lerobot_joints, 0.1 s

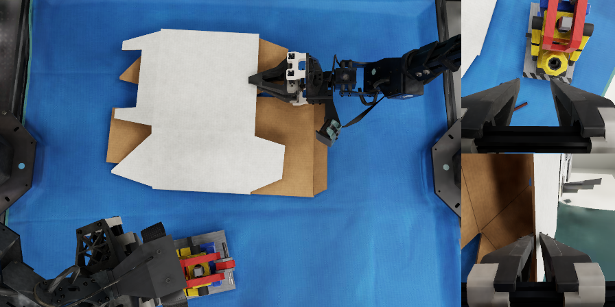R joints -32 26 48 -33 -61 -82, 160 -38 71, 5 97 -25, -1 25 97, 4. L joints -35 -2 18 20 63 -63, -169 128 190, 14 -33 -93, -94 -34 -2, 32. Camera -129 24 789, 20 -2 -98, 1 -100 2
{"right_j1.pos": -32.2, "right_j2.pos": 25.6, "right_j3.pos": 47.5, "right_j4.pos": -32.7, "right_j5.pos": -61.4, "right_j6.pos": -81.9, "right_grip.pos": 6, "left_j1.pos": -35.4, "left_j2.pos": -1.9, "left_j3.pos": 18.3, "left_j4.pos": 19.9, "left_j5.pos": 63.5, "left_j6.pos": -63.0, "left_grip.pos": 47}

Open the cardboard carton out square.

{"right_j1.pos": -32.4, "right_j2.pos": 26.3, "right_j3.pos": 47.7, "right_j4.pos": -32.4, "right_j5.pos": -63.9, "right_j6.pos": -82.6, "right_grip.pos": 0, "left_j1.pos": -31.1, "left_j2.pos": -1.2, "left_j3.pos": 14.4, "left_j4.pos": 22.7, "left_j5.pos": 68.6, "left_j6.pos": -69.6, "left_grip.pos": 18}
